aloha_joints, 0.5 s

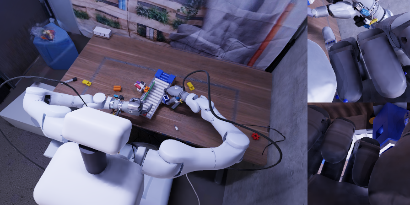R joints 8 -65 -93 -101 -17 14 3, 525 -80 86, 1 24 -97, -87 -48 -13, 52, tips -56 -133 241, -52 -199 242, -19 -136 143, 4 -133 146, 21 -137 140. L joints 10 69 95 -113 127 29 28, 424 15 140, 92 -39 -10, -33 -87 37, 44, tips -85 139 217, -84 193 218, -35 142 113, -14 142 110, 7 145 107. Camera -170 -242 1221, 48 18 -86, 34 -94 0
[0.179, 1.206, 1.660, -1.973, 2.212, 0.501, 0.483, 0.47, -0.085, 0.139, 0.217, -0.084, 0.193, 0.218, -0.035, 0.142, 0.113, -0.014, 0.142, 0.110, 0.007, 0.145, 0.107, 0.141, -1.135, -1.618, -1.759, -0.296, 0.250, 0.059, 0.55, -0.056, -0.133, 0.241, -0.052, -0.199, 0.242, -0.019, -0.136, 0.143, 0.004, -0.133, 0.146, 0.021, -0.137, 0.140]

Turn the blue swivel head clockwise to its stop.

[0.179, 1.206, 1.660, -1.973, 2.212, 0.501, 0.483, 0.50, -0.085, 0.139, 0.217, -0.084, 0.192, 0.217, -0.035, 0.142, 0.114, -0.014, 0.142, 0.110, 0.007, 0.145, 0.107, 0.120, -1.151, -1.620, -1.802, -0.288, 0.193, 0.043, 0.11, -0.051, -0.142, 0.240, -0.049, -0.189, 0.241, -0.019, -0.135, 0.144, 0.004, -0.133, 0.146, 0.021, -0.137, 0.140]
